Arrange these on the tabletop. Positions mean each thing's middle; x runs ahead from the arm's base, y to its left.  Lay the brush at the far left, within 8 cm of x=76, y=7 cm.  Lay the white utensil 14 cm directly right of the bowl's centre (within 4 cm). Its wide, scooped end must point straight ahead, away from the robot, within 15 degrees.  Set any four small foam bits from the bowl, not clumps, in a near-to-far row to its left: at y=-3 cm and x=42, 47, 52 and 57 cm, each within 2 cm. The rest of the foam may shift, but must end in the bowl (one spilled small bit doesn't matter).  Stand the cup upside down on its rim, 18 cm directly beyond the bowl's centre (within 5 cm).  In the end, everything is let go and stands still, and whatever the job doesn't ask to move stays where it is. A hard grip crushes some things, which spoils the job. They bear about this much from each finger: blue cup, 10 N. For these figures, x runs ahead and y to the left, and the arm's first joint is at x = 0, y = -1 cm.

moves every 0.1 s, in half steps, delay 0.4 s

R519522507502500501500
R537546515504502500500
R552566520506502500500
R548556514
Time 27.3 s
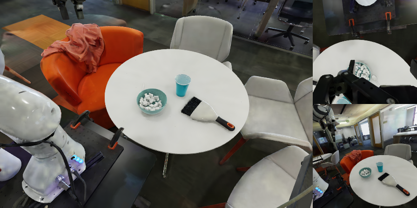C550 R434563390506594466420525554089e406496298

R553558512504500501500
R558560512506500500500
R566568513507500498500
R553552508
R553554508504498500460
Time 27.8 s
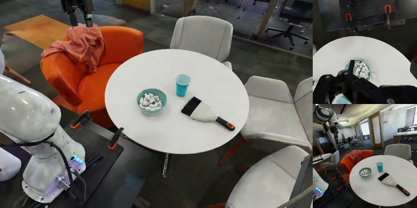C550 R440573393504595468420522556089e407495299

R554558510506498500460
R564568512507500498460
R551552507504500500469
R553554508504498500480
R556558511505498498490
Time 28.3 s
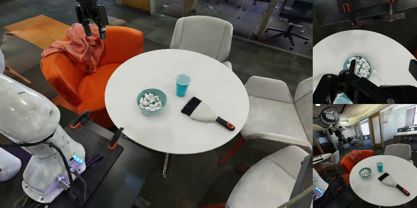C550 R448584396503596473421519558075e409495302

R564568512507498498500
R549552506
R551556507504500500500
R556558511
R564568512507498498500
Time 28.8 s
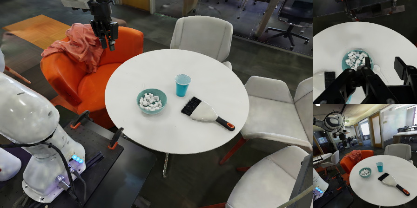C550 R457595399503597477422517560045e412494307

R550552509
R553556508504498500500
R556560511504500500500
R563568514504500500500
R550554509
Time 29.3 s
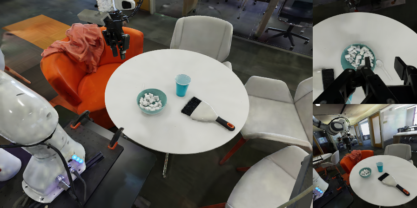C550 R466606401502598481422514562045e417494313

R553558508504498500500
R558562512505498498500
R565568515507498498500
R550554509
R552558510504498500500
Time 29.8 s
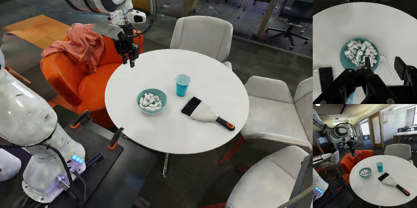C550 R473617403501599484423511563045e423494320

R557560514504498500500
R566568517506498500500
R555552513
R556558515504500500500
R556562522
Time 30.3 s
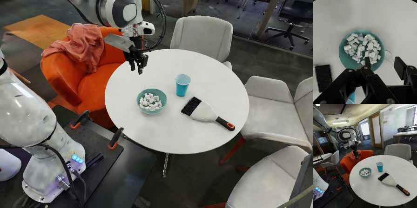C550 R481628405501599489424508564045e429496327

R561572526506500500500
R550556520
R550564521504498500500
R549568523506500500500
R548572525508500501500
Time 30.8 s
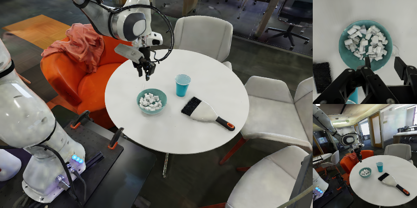C550 R490639406501600492425506566045e437500335

R541560520506500502500
R535556520
R531548521506500502500
R526544521506500500500
R523538518506500500500
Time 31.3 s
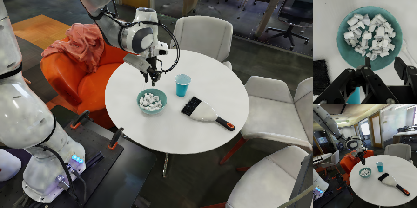C550 R496651409501600496425504566045e445505343

R520532514
R518526514
R516522513
R517520511504500501500
R517520511
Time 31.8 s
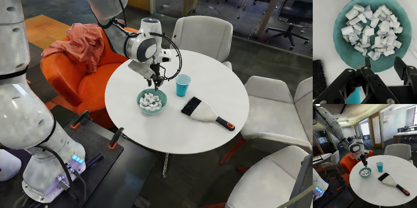C550 R499659411501600498425502566045e450510348

R518520509
R515514510
R512510509
R512504509
R510502508
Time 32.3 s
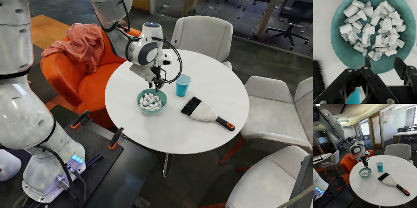C550 R500663411501600498425502567045e452512350

R510500508
R510500508
R509502505
R506502502
hold
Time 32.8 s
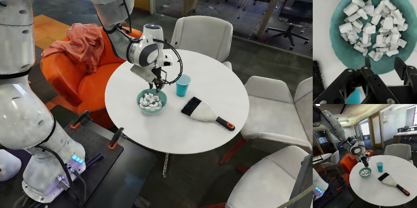C550 R501664412501600499425501567045e453513351

hold
hold
hold
hold
R496502499502516501500
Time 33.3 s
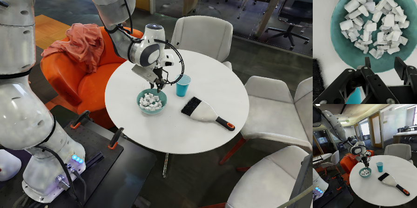C550 R502664412500600499425501566045e454514351

R496506494502532501500
R495510490500546500500
R493514484500552500500
R491514479498554499500
R489514479499556497500
R487512478497556497482
R485512477497556497482
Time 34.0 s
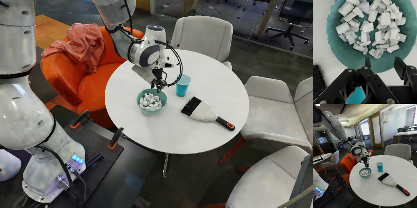C550 R502665412499600501438499578045e454514351

R485510477496556499486
R487510478498556499500
R489510479499556497500
R490510477499556497500
R488512476497558497500
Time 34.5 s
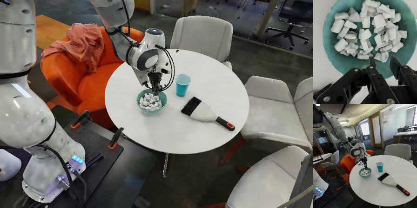C550 R501668410499600501467499594026e452515354

R486512475496558499500
R485512477496556499500
R487510478499556497500
R490510477499556497500
R488510476499556497500
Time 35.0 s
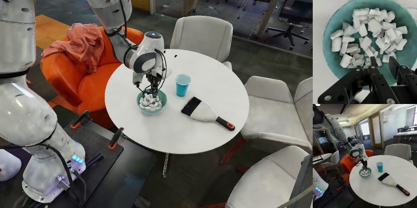C550 R500670407499600501500499600027e451515356

R490512477496558499500
R491512479496558499500
R492514482496554499500
R493518484497550497500
R493522484497536497500
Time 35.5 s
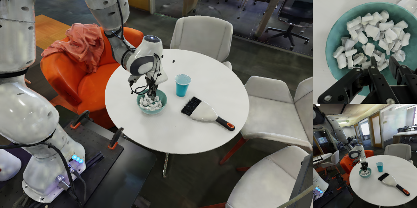C550 R499673405499600501533499594027e449516358

R493524484497522497500
R492522486498514499500
R492520486498508499500
R493518491498506499500
R492518493
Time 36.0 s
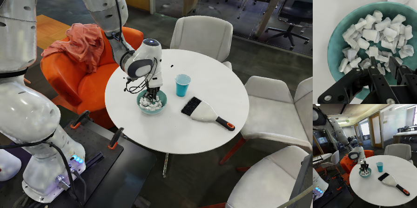C550 R499676403499600501556500583027e448518361

R491514495
R493510495
R494504498
hold
hold
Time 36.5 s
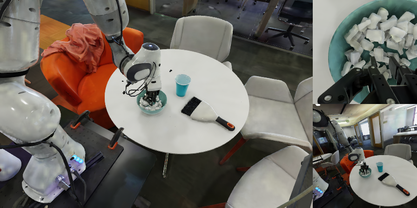C550 R498680401500600499557501582027e449520362

hold
hold
hold
hold
hold
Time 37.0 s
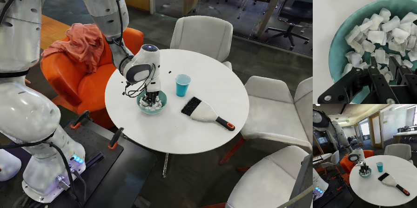C550 R498681401500600499558501582027e449521363

hold
hold
hold
hold
R500506500
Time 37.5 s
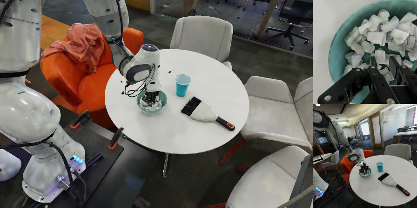C550 R497681401500600499559501581027e450521363

R501512503
R501514503
R501518503
R502524501
R502524501
R502524501
R501526498
R501522498
R502518501
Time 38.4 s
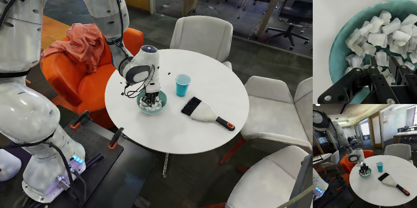C550 R497683401500600500559500581027e450522363

R504514501
R506510502
R506508502
R505508504
R505508504
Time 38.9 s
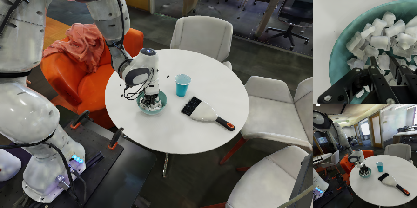C550 R496685400500600499559501581027e451523364

R505508504
R505506504
R503502503
hold
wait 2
R500500500500500500474
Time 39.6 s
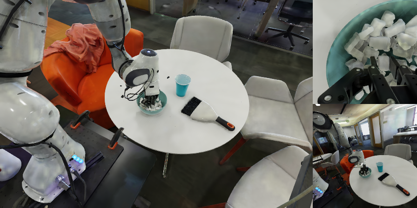C550 R497686400500600499559501580027e452524365

R500500500500500500474
R500500500500500500477
R498500499500500500487
R498500499500500500488
R498500499500500500488
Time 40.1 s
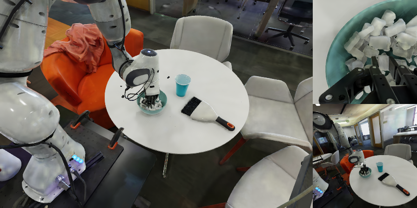C550 R497686401500600500559500581013e452524365

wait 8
R494480493
R488462487
R488442487
R489424485
R488398487496498494490
R485380488493496491490
R459388506490496487490
R434404521488496487490
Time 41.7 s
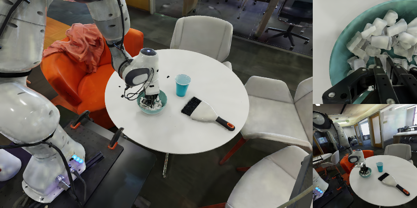C550 R497683401501600500559499581013e449521364

R421428527488498487490
R417454532487498489490
R420474533487500489490
R426484536487500489490
R429500533488500487490
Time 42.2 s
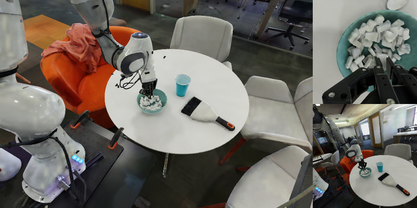C550 R493667405511599497554497584013e435513361

R435516530487500484490
R445526526486500482490
R475550514489502485490
R502570505489502489490
R522572498492504493490
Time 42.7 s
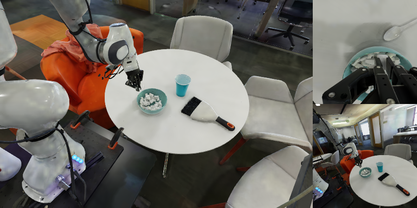C550 R476665415517598493551497586013e421513364

R531572497496504494490
R528564500500506496490
R523554502
R517542505
R512534507
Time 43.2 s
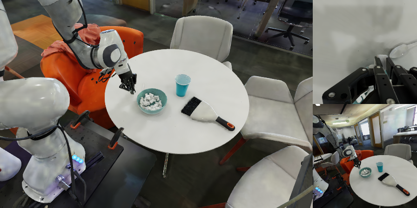C550 R471676415522597488550499587013e415520371

R510528506
R510522506
R509520505
R509518504
R507518503
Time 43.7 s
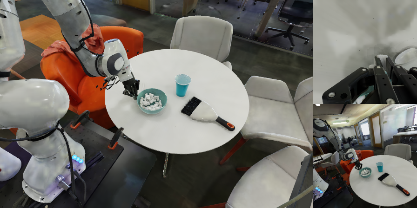C550 R474684414523596488550499586013e417527377

R507514503
R505510504
R503504503
R503502503
R502500505
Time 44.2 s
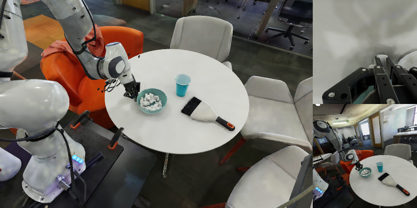C550 R475688414524596488551499586013e418529379

R502500505502502501514
R502500505502502501512
R503500503502502501512
R503498503
hold
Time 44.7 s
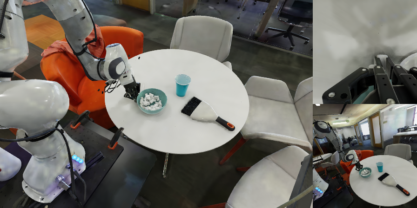C550 R475689414524596488551499586013e418530380

hold
hold
hold
hold
hold
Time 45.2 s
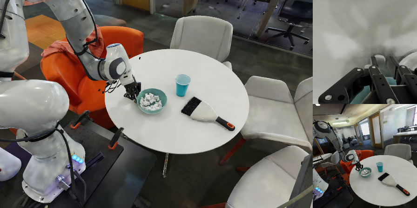C550 R475689414523597488551498586025e419530379

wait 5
R490472494
R478448489
R477428489499486504500
R478414485496474505500
R483410483495462509500
R490410481493454512500
R497418480492448514508
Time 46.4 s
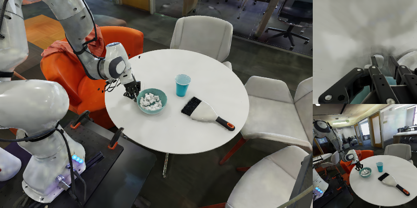C550 R474685415524597490550497586025e419527377

R502424477494446515508
R514436475494446515494
R517446472494446515488
R526458472494446515492
R531466471494444515500
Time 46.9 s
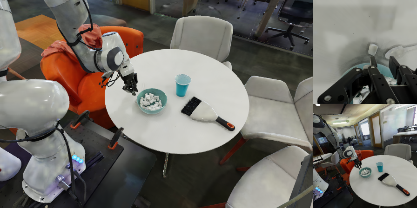C550 R474672416522598495526499597033e421517368

R540478468492444514500
R548486465492444514500
R551492462493444512500
R554496465495444513500
R558498467495444513500
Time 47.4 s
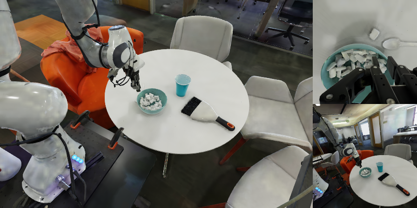C550 R481665414515599499493502600021e432511359

R559500469495444513500
R560506474494444515500
R556510477494444515500
R547530484495450513500
R537552487495456513500
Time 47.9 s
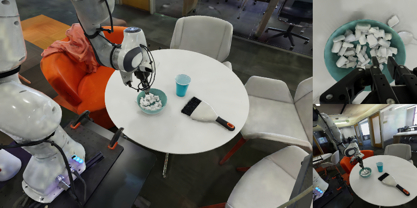C550 R493664407509600502461502592021e444510352

R519572495496470511500
R504580501496482509500
R495576507497490507500
R496564511499494504500
R496554509
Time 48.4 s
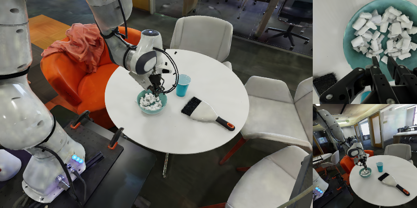C550 R503667402503600501436501577021e453512348

R497546507
R498540506
R497538503
R497536503
R497536501
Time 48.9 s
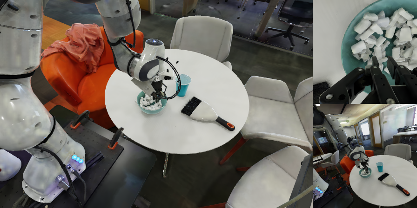C550 R502676402501600500434501575021e459518352

R497534501
R499528502
R501524503
R501520503
R501518503
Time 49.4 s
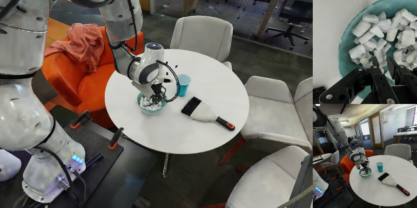C550 R502679402500600500434500575021e460520353

R501516503
R501516503
R499516502
R499512502
R500506500
hold
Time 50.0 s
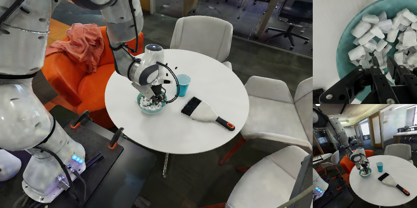C550 R502681402500600500434500575021e461521354

hold
R503496499
hold
hold
hold
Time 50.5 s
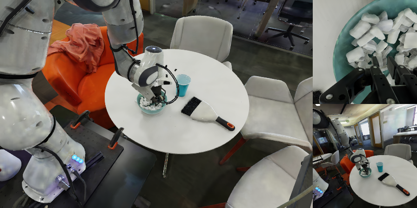C550 R502683403500600500433500574021e461523356

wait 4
R501502498499486502500
R504506500499472502500
R506512500499466502500
R507518498499464502500
R504524500499474502500
R504528501499484502500
